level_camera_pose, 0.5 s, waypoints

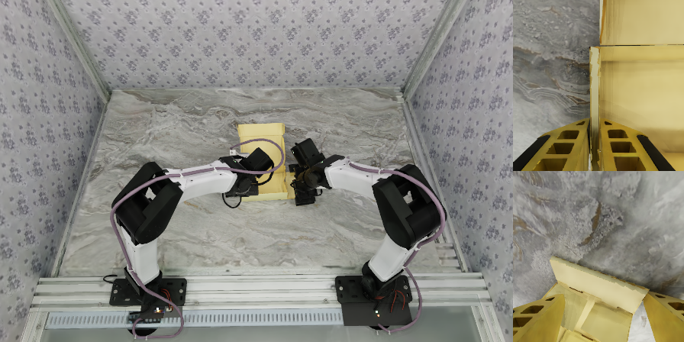R 125 916 496, -22 93 30, 16 34 -92, 71. L -50 909 490, -4 91 41, 100 2 6, 6. Camera 942, 0 86 52, 100 0 0
R531729374478593530516534408071 L488727373496591541600502506006

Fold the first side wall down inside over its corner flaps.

R530727375476592532516536408071 L488727373496591541600502506000
